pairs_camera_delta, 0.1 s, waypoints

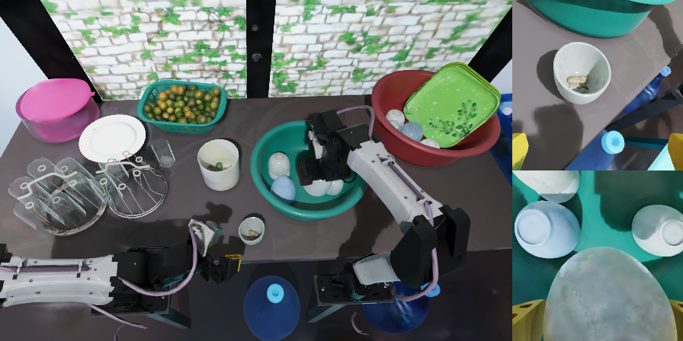R 180 18 806, -6 32 95, 98 -15 11, 76. L -83 209 752, 70 -12 70, 70 33 -64, 93. Camera 854, 0 -55 -84

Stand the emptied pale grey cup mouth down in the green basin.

R: position x=+1 y=+1 z=+0 rotation rx=-0.3 ry=+0.0 rz=-0.2 grip=-41 | L: position x=-3 y=+0 z=+15 rotation rx=+10.6 ry=-5.8 rz=+0.3 grip=+1
